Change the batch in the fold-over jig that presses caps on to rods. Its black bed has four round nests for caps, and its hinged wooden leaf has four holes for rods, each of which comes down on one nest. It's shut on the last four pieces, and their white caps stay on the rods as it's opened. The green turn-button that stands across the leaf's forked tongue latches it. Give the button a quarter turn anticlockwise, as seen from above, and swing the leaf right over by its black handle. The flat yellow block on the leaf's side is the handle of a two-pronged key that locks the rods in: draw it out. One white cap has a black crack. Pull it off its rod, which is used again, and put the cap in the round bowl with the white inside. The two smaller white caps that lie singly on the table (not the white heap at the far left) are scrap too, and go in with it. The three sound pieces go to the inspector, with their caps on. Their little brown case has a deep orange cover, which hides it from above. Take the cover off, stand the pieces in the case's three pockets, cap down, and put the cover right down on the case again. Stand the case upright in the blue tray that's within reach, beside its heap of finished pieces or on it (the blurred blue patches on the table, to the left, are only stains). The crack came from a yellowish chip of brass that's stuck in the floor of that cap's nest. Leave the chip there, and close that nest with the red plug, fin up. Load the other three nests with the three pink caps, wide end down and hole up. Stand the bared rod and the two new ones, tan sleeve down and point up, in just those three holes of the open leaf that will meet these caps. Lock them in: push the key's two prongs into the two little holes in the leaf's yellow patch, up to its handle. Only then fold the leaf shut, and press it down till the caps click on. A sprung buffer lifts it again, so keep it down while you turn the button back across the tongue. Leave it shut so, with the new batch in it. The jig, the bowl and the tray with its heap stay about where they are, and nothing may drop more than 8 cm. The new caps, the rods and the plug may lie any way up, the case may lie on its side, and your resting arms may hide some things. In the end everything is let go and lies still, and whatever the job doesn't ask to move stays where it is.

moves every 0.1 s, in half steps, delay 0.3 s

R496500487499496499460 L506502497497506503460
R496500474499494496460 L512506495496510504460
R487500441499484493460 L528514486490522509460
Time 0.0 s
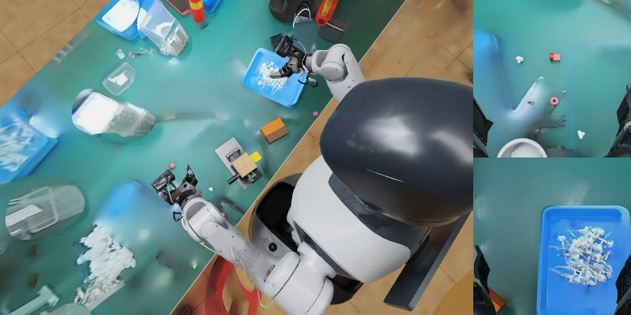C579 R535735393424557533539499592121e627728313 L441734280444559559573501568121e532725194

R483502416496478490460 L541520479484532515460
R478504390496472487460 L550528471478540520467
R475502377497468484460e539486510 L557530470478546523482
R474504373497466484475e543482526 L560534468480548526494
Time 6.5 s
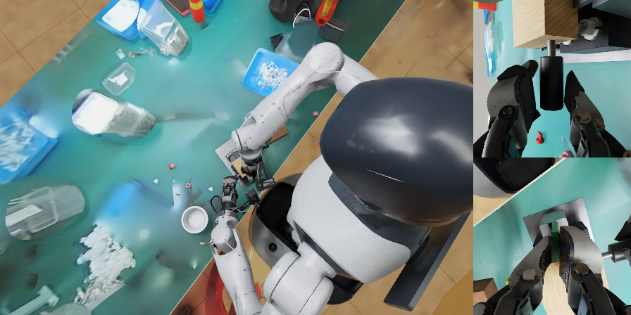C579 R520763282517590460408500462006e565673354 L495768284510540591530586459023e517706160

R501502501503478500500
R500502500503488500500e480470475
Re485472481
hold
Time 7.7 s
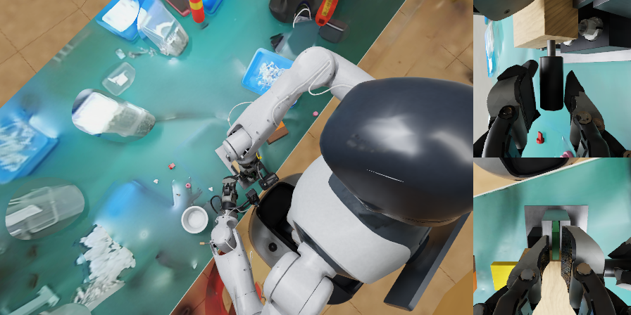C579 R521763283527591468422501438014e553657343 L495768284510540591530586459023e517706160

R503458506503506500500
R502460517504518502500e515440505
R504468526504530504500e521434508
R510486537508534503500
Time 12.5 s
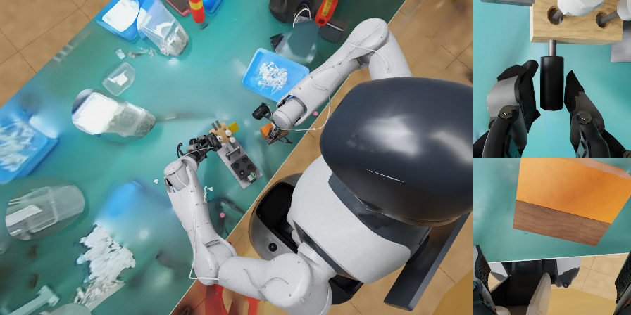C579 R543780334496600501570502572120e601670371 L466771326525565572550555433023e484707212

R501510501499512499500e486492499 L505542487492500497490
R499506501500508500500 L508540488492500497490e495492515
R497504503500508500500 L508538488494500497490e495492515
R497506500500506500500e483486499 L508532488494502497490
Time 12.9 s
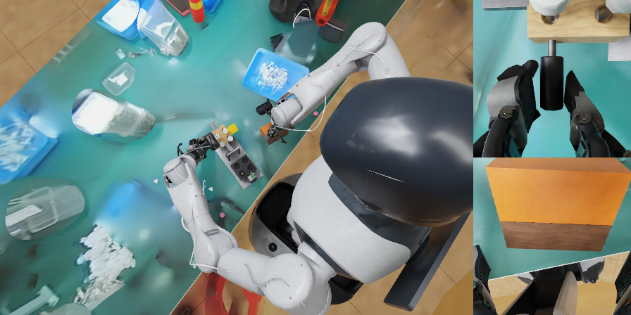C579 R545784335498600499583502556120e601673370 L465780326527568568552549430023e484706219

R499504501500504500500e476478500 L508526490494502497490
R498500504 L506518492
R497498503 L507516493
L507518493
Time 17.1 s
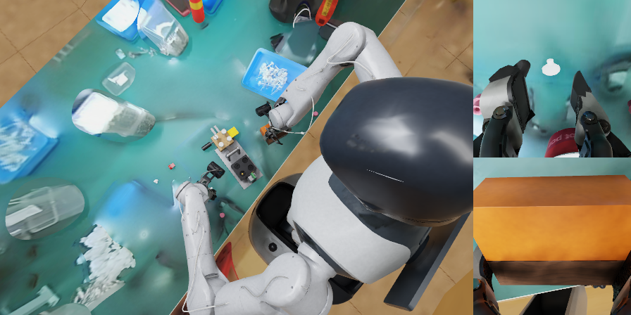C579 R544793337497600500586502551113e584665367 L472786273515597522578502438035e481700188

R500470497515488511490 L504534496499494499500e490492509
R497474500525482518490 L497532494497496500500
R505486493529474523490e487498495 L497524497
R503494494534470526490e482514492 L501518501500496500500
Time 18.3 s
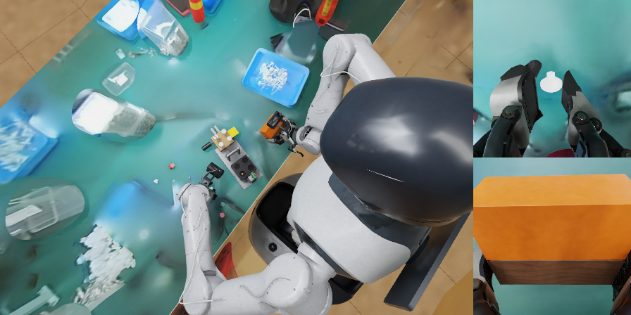C579 R540783338442573537555501583113e584675365 L472795273514596523582502443018e478699191

R517512504518478538490 Le487486504
R513514502514478533490
R509518498510482523490e549546488
R510522505508490515490e546538488
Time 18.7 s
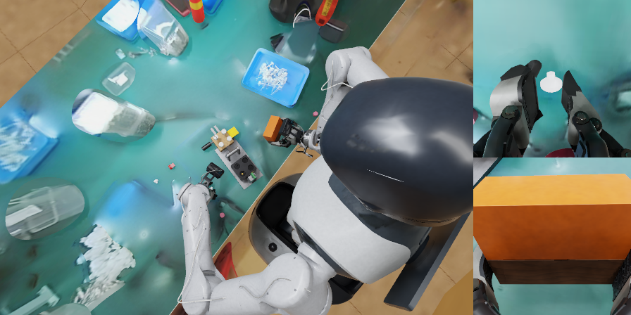C579 R539781337416544532535500594113e590688363 L471795273513597522582502443018e478698191

R507520505503498506490
R506516503
R500508500
Re520504501 Le493492501
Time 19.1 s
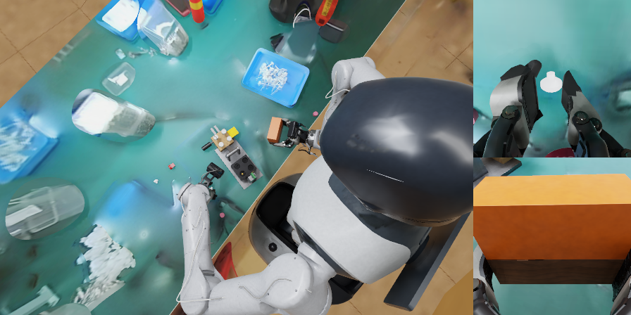C579 R541784336407528524524498597113e598697360 L471795273513597522582502443018e477697191

Re520504501 Le493492501
R504500504
hold
hold
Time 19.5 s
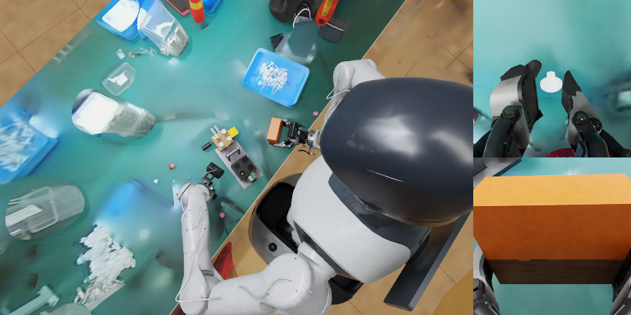C579 R541785336407528523524499597113e600698360 L471795273513597522582502443018e476696191

hold
hold
R500500500500500500514 L500494500
R500500500500500500509 L500488500
R504498499500500500507 L495466494500498500490
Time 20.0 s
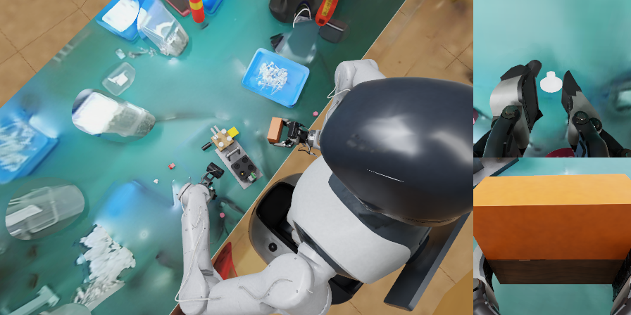C579 R541785336407528524525498597113e601698360 L471795273513597522582502443018e476696191

R511498498e544500504 L492446488500494500490
R526492493e562500506 L478428466501488501490
R544490498 L473420446501484501490
R546482491497496494500 L457440414500480503490
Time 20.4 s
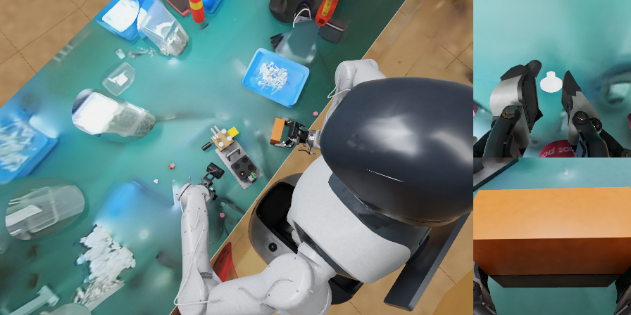C579 R541785336407528523524498597120e602698360 L472790272514597522583501444017e475693188

R540470488499488493500 L455464397499478501490
R527456494498476486500e549422536 L458502395497480500490
R516448499498466480500e544392546 L465524410500482500490
R505440517501460477500 L479542438497486500490
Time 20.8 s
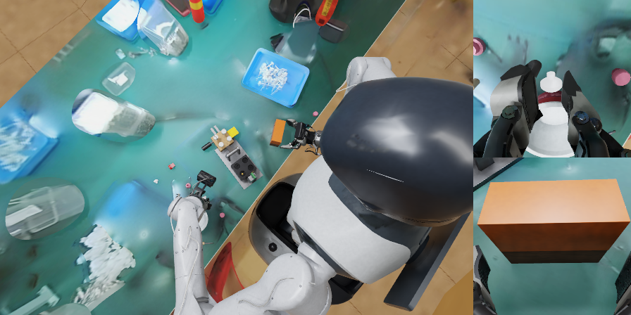C579 R548782333407530521521499598120e611694362 L465777259510597524589502455017e475683176

R498440513501452475500 L486550461497492500490
R489438515508452476460 L499542484
R488440514510452478460 L502532490
R487440509511448476460e441362489 L503520500
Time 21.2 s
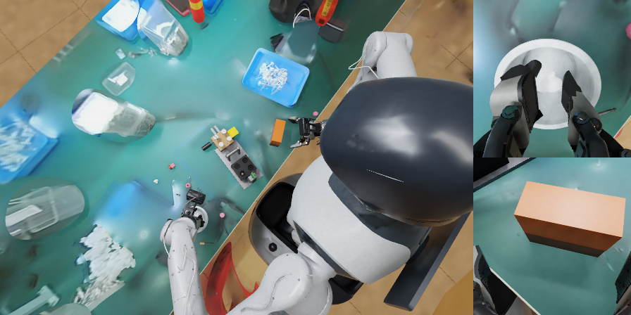C579 R553773330411545493492500600120e614674370 L458781244507597525594503465017e478677167

R488440511515444475473e436366471 L503512500
R482444513517448480485 L501506499
R480454513519450480495 L503504497
R480478510522448480500 L503504497
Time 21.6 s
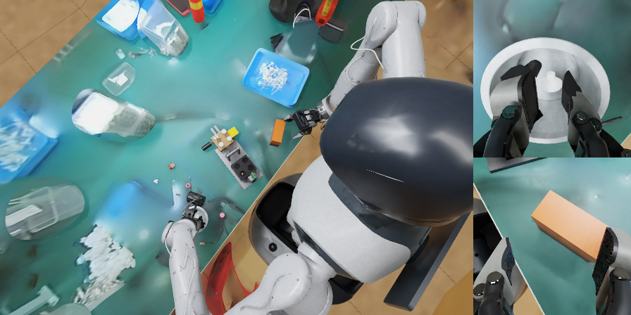C579 R553763330429561465457501590072e603647370 L458786243507597525594502466017e478679168

R477494510524444481500 L503504497
R481520509523446484500 L501504499
R483538508525448486500 L501504499
R493552501522452486500 L503502497
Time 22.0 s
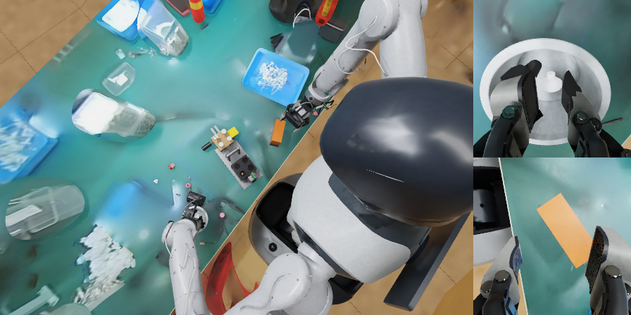C579 R551757331456576452427501568063e588630362 L458787243507597525594502466017e478679168

R494554500522452488500e442530477 L504502499
R500548500516466491500e462530488 L504502499
R496536498510480496500 L501502499
R501520499506490497500 L503502497
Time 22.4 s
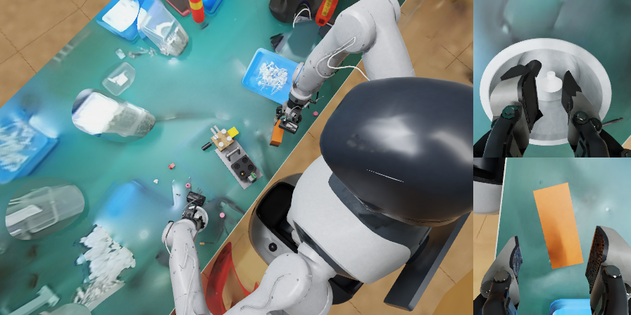C579 R550765333482587454407500537063e574630355 L458787243507597525594502466017e478679168

R500506497 L503502497
L503504497
L501504499
hold
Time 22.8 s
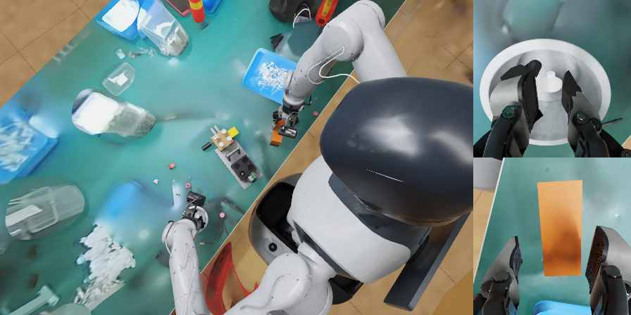C579 R550771333490590458403501524063e568634353 L458787243507597525594502466017e478679168

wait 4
R497506500 L501500499500500500514
R496510498500498500500 L500500500500500500514
R494520500500496500500 L499494501500500500511
R493530498500496500500 L499486501
R496532498 L493470507500498500500
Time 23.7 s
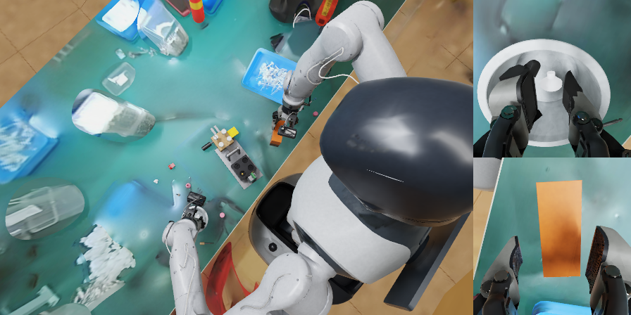C579 R550772333490590458403501524063e568635353 L458787243507597525594502466024e478680168

R499530499499498499500 L485458511501494501500
R499520501 L462452529506482500500
R499512499 L443454544506474500500
R499504499499498501468 L415468567508464503508
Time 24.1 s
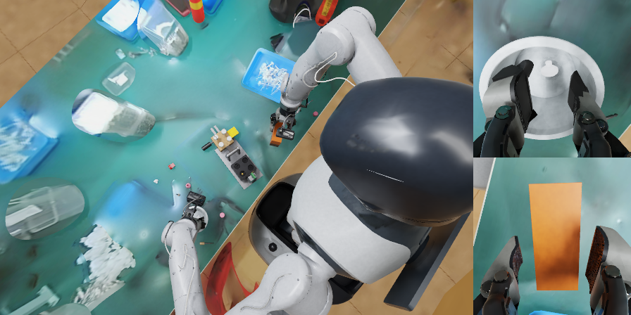C579 R549777332491590458403501522063e566640353 L459784243508597524594501467030e478679168

R500502500499498501468 L403482580511456501508
R500500500500500500480 L397494583511452501505
R500500500500500500486 L394500585510452502500
R500500500500500500486 L401506584510454502500e495554583
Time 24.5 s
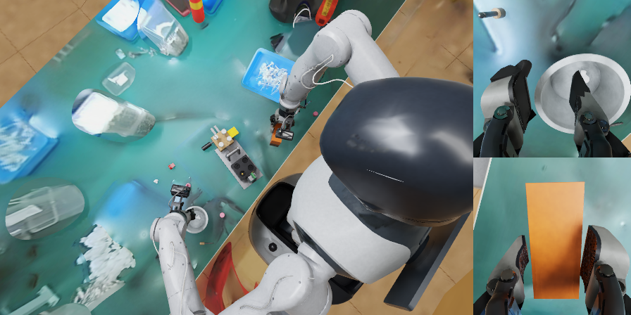C579 R549779332492590457402501521048e565642354 L446777253502596529599502488035e476680172

R500500500500500500486 L402510583511456503500e498552591
L411522575511456503500
L416530568510456502500
L437530552507468502500
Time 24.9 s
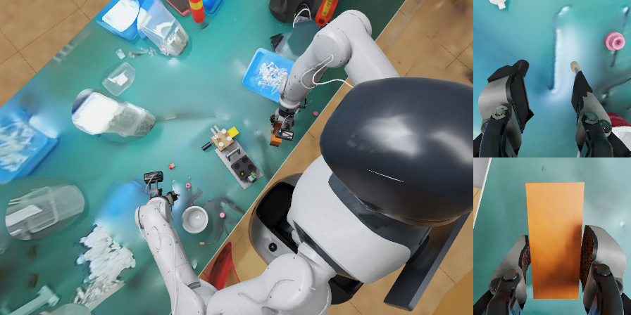C579 R549779332492590457402501521045e565642354 L425779269489593534597503523037e474690188

L456526537506476503500
L475512517504486502500
L491500508
L494494503
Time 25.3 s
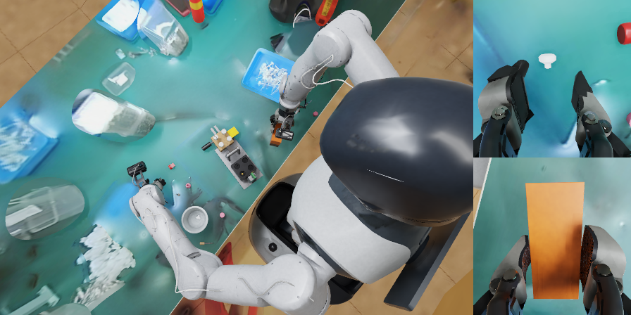C579 R549779332492590457402501521045e565642354 L411785281478591535588502548037e474696205

L498494504
L498494504
L496496501
L496496501
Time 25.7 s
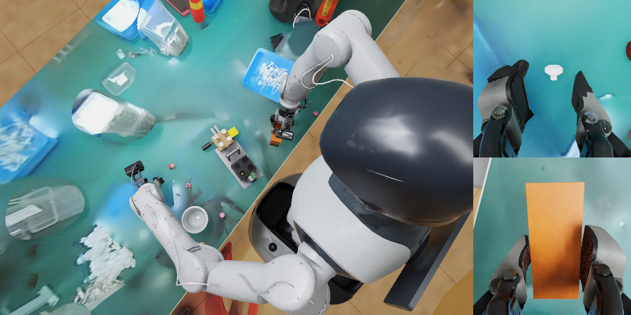C579 R549779332492590457402501521045e565642354 L409787283477591535586502551037e474697209

L496496501
L497496503
L497496503
L497496503
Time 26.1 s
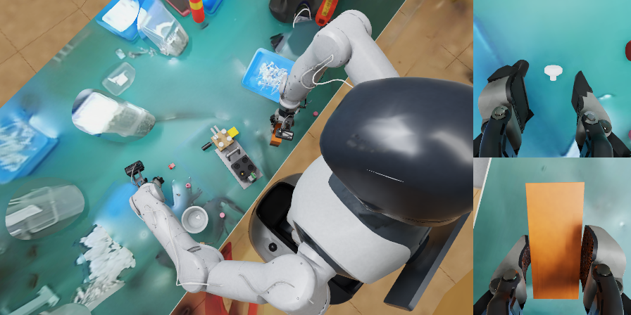C579 R549779332492590457402501521045e565642354 L409787282477591535586502551037e474697209

L497496503
L497496503
L500496503
hold
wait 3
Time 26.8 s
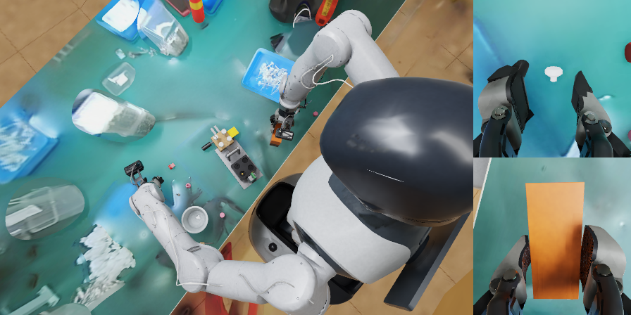C579 R549779332492590457402501521045e565642354 L409786283477590536586502551037e474696209

R500494500 L500504500
R500488500 L500508500
R505472506 L501518501
R512462513500502500490 L501524504
R532458538500508500490 L503530503499504501500
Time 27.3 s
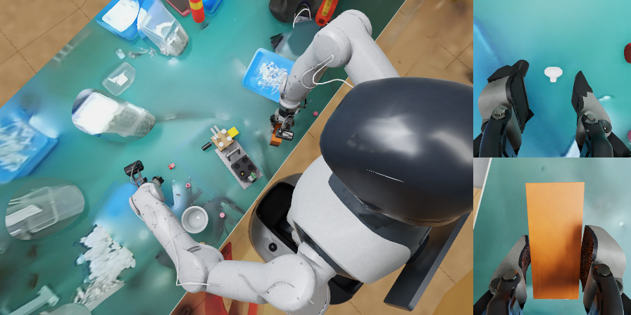C579 R549779332492590457402501521045e566641354 L409787283477590536586502552037e475697209

R552460558500510500490 L501530504
R571478579500514500490e569480537 L500524503
R578494586500516500490e576498545 L500516503
R585508593500518500490 L500508503500500500472
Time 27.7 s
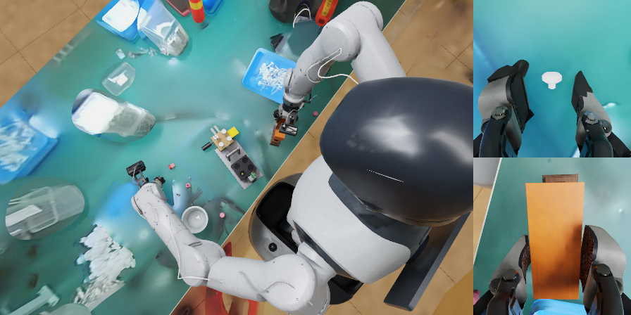C579 R553772337491590457403501523045e570636355 L409792283477590536586502551037e475697213

R586514595500518500490 L501502501500500500472
R589526595501518499490 L500498503500502500483
R589532592501516499490 L500500500500502500493
R578544580500514500490e563558534 L500500500499500501493
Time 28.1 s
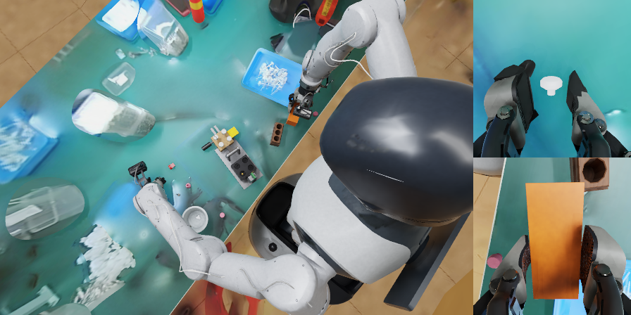C579 R571771356486590458406501534045e584637363 L409795284477590536586502551018e476698216

R570556571500514500490e559568530 L500500503499500501493
R545556543500512500490
R529552523500508500490
R511536506
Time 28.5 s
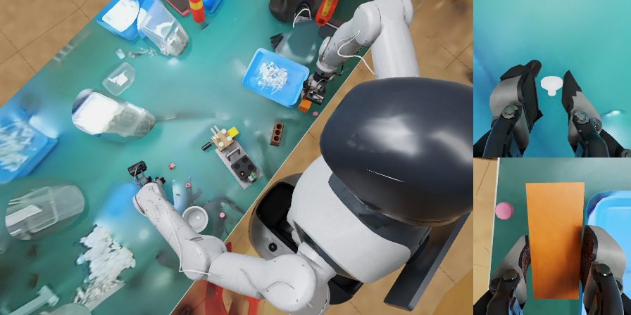C579 R584778371483590460409501541045e593645368 L409794284477590536586502551018e476698216

R507526502
R500512500
R499504499
hold
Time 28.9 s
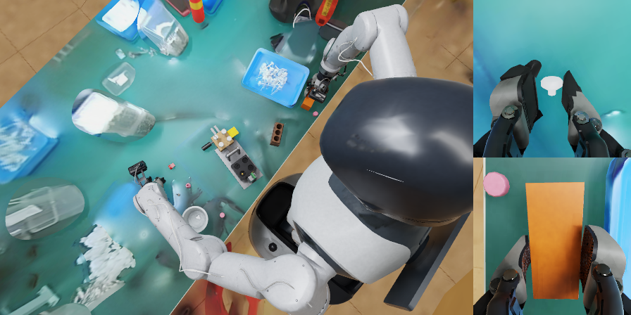C579 R589787376481590461411501545045e597655371 L409795284477591535586503550018e476698216

hold
R500500500500500500515 L500494500
R500500500500500500515 L500488500
R500494500500500500512 L505466493500492500490
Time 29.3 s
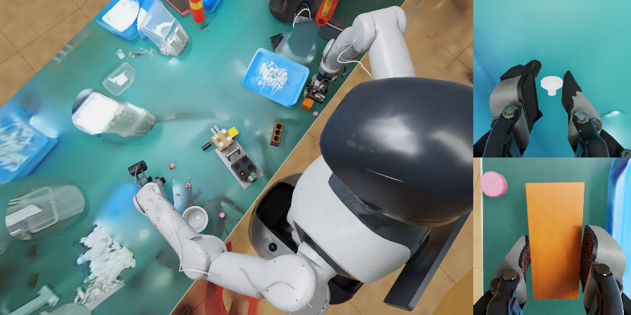C579 R589788376481590461411501545045e597656371 L409795284477591535586503550018e476698216

R500488500 L511450485500484500490
R495470494 L533436468503472500490
R488458487501498499500 L552432453503460500490
R463448466501492499500 L574444433501456499490
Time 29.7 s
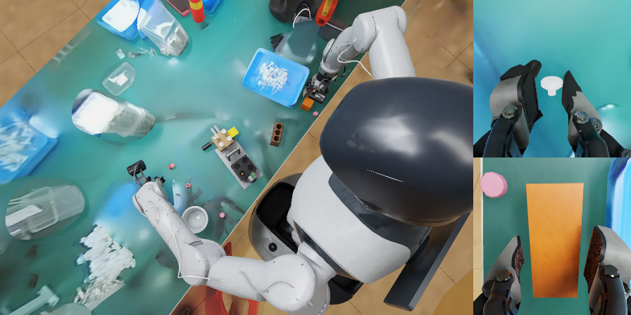C579 R589787376481590461411501545059e597655371 L409790283475591533584503554018e476698210

R447446445501488499500 L586456422501452499490
R427456426504486499500 L593476413500450497490
R418470412504486499500e466448477 L598488411500450497490e554512416
R409480402503482500500e464464478 L595502411500450500490e566524430
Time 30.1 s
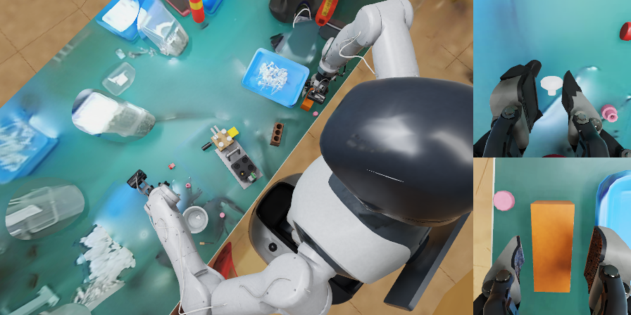C579 R585779371483591461410501543059e595646369 L419777272465590524562503578018e478698189

R409486402503484500500 L595512414501450499490
R410494401501484499500 L582528423501456499490
R414502402503482497500 L580546427503452494490
R430512417503484497500 L556554446502464493490e639564525
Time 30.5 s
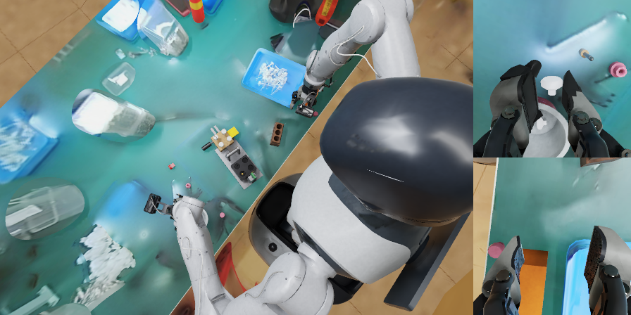C579 R569775354488592464406501534059e587637364 L437774254457590509529504596018e491701175

R447516429501486499500e467522490 L534552472502478496490
R468514456501492499500e485520498 L513538485500490500490
R479510473 L506530492e544518525
R492506491 L500516494e542518529
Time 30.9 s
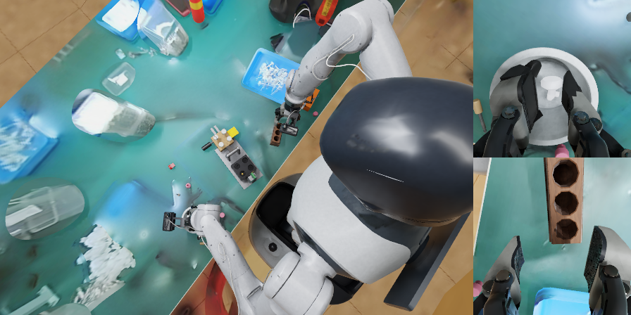C579 R553776338493594465403501524059e576637359 L449782243458591499503503600018e519718176

R499502496 L504512496
L502506496
L499502496
L499500496
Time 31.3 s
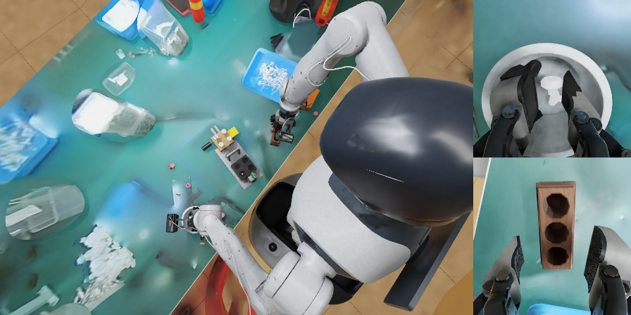C579 R549777333494594465402501522059e574640359 L450787242457590498501503600018e527721180

L499500496e508502503
L499500496
L502502496
L502502496
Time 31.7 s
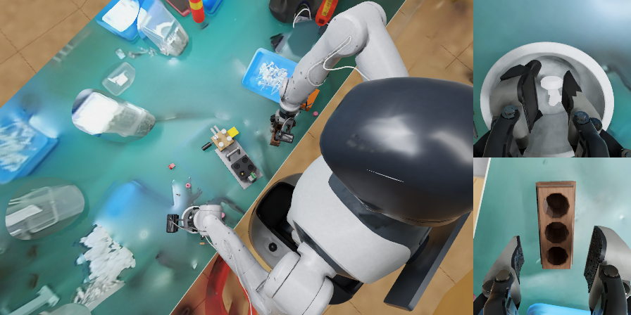C579 R549777333494594465402501522059e574640359 L450787242458591498501503600018e527721181

L502500496
hold
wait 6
R500504500
R499508501
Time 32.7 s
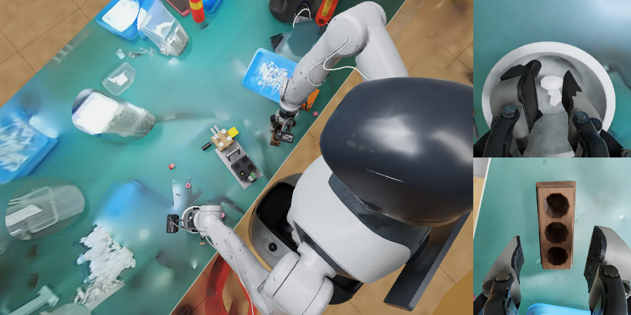C579 R549777333494594465402501522059e573640359 L451787241458591497500503600018e528721181

R500518503
R497524503
R500530500
R497532500
R500526500
R499518499
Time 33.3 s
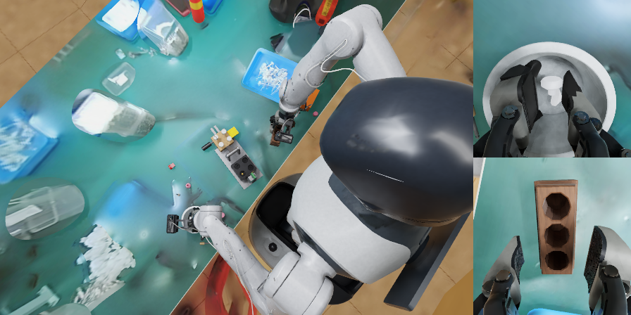C579 R549781333494594466402502522059e572643359 L451787241458591497500503600018e528721181

R499508499499498501465
R497502500499498501465
R497500503500500500477
R499500501500500500488
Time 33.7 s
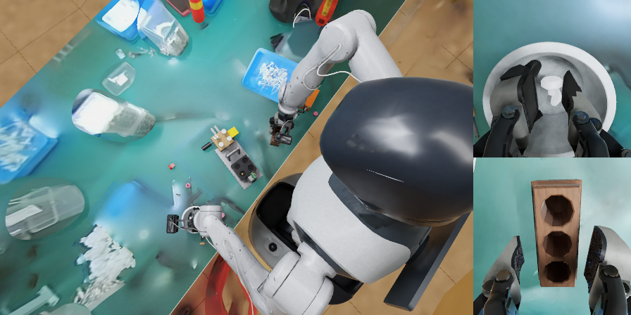C579 R550786333494594466402502522054e571647359 L451787241458591497500503600018e528721181

R499500501500500500488
R499500501500500500488
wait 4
R499494501 L500500500500500500514
R500488500 L500500500500500500514
R505470514 L500494500500500500510e524508521
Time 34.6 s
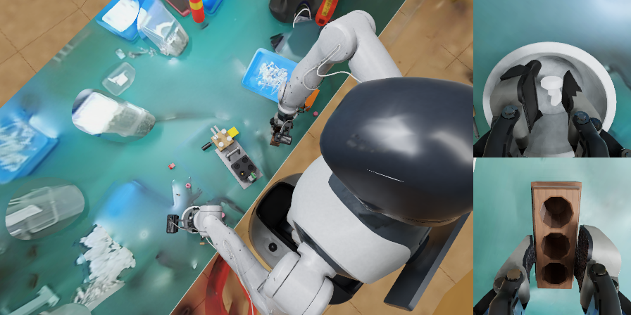C579 R549786333494594465402502521038e571647359 L451787241458591497500503600018e528722181

R511458527500504500490 L500488500e530510527
R520454560500508500490 L504474507503502497500
R529454582500510500490 L504460510500506497500
R534466612503512500490e568476527 L506446530499520499500e492502510
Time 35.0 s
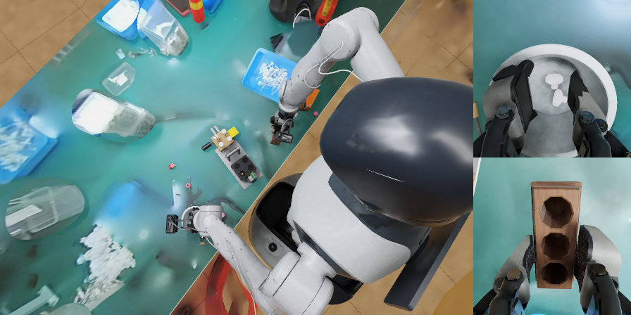C579 R550782335494594465402502521038e573644360 L450786241457590497501504600030e530722183

R536476624501514501490e571494530 L511440554499532496500e484504518
R536486629501516501490 L520446582500544492500
R539492629503514500490 L522452602498556491500
R541500625503514500490 L527464610496556493500
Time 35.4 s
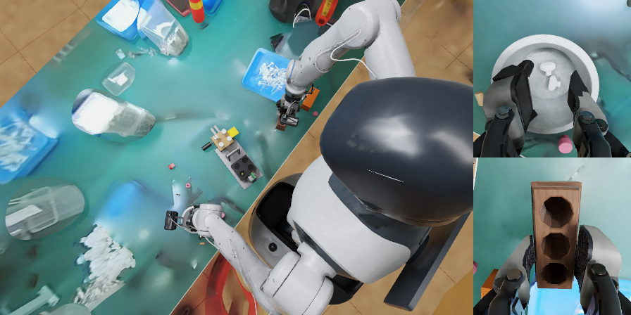C579 R556774351493593465404503527038e582638363 L453778244460592500511505599030e529722184

R545506621501514501490e543542523 L527472610495556494500
R541518611500512500490e536556522 L527480608492558494500e341442518
R535528601500512500490 L520480606489560497500e367446553
R524536565501508499490 L522482610490560498500
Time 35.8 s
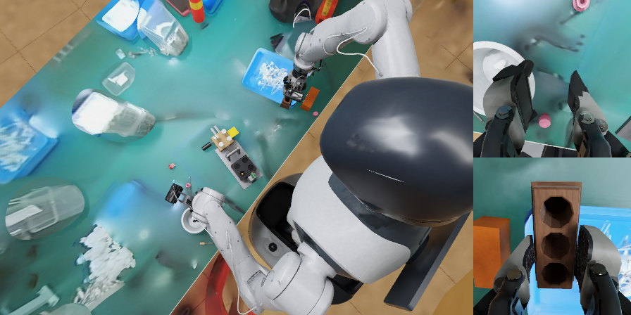C579 R563773376489593466406502535038e591642367 L459770264470595512547504588030e514721189

R519542539501506499490 L526484615490558498500
R508538512 L531490618489558497500e442462609
R506534503 L528490617489560499500
R501524499 L526492615490556501500
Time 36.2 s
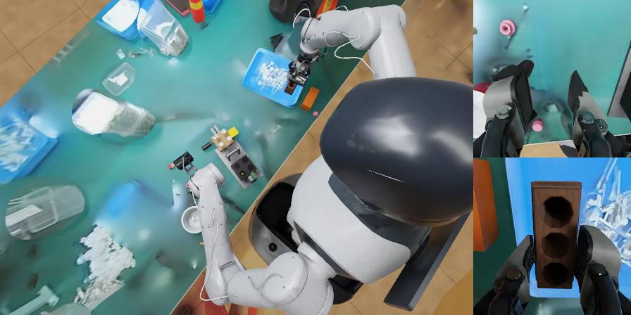C579 R569778394487594468409502541038e594653370 L465767286481597516580506560030e491712199

R499514499 L530498610490554501500
R499506499 L529506603490552501500e493448614
L528512599490550501500e501440615
L513512574491540505500
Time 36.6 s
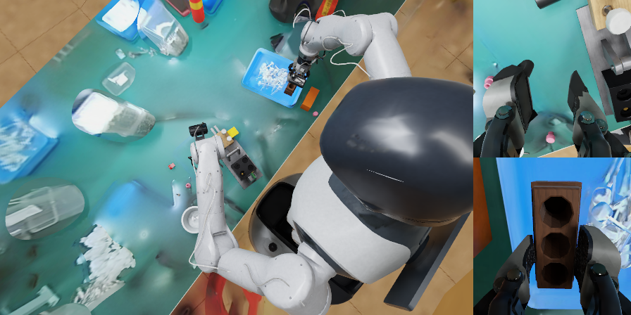C579 R570784395487594467409502542038e594660370 L472767308489598514598508520030e485705221

L513512556493530504500
L504508529496514501500
L499500511
hold
